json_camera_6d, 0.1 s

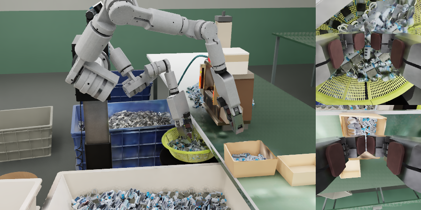R 331 106 1435, 33 83 44, -15 -42 90, 17. L 176 204 1924, 29 94 19, -46 31 -83, 17. Camera 769, 0 -94 -34
{"right": {"position": [0.331, 0.106, 1.435], "rotation": [-0.933, 0.361, 0.013, -0.149, -0.417, 0.897], "gripper": 0.017}, "left": {"position": [0.176, 0.204, 1.924], "rotation": [0.835, -0.158, -0.527, -0.464, 0.310, -0.830], "gripper": 0.017}}

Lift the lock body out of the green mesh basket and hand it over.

{"right": {"position": [0.331, 0.106, 1.435], "rotation": [-0.933, 0.361, 0.013, -0.149, -0.418, 0.896], "gripper": 0.017}, "left": {"position": [0.180, 0.210, 1.922], "rotation": [0.823, -0.191, -0.535, -0.465, 0.316, -0.827], "gripper": 0.017}}
